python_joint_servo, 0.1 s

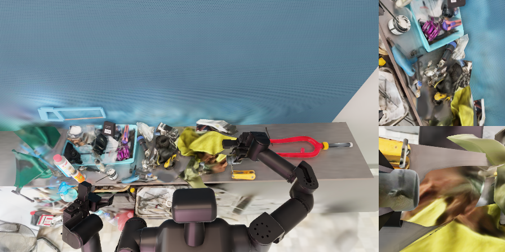R joints -78 -57 84 -100 -12 36 75, 481 -246 275, -2 24 -97, 100 8 -1, 43. L joints 28 24 66 -154 0 74 -87, 257 432 398, 74 -33 -59, -41 -91 0, 107. Camera -128 -3 1482, 57 2 -82, -1 -100 -3
right.servo_j([-1.359, -0.992, 1.468, -1.745, -0.212, 0.631, 1.301])
right.gripper.move(0.043)
left.servo_j([0.484, 0.425, 1.150, -2.684, -0.001, 1.291, -1.512])
left.gripper.move(0.107)

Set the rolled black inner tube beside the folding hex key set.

right.servo_j([-1.296, -1.053, 1.403, -1.731, -0.187, 0.604, 1.317])
right.gripper.move(0.001)
